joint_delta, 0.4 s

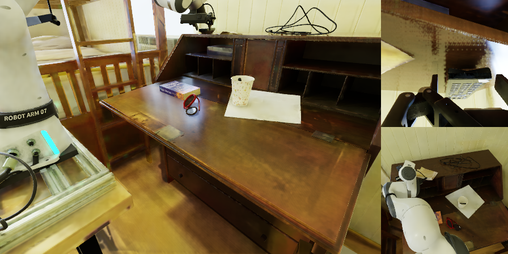R joints 2 42 10 -73 11 163 -22, 899 148 270, 69 25 -68, -33 94 1, 76. Camera -37 -623 299, 63 61 -49, 68 -73 -3

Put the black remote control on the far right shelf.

R510501488504491494513441
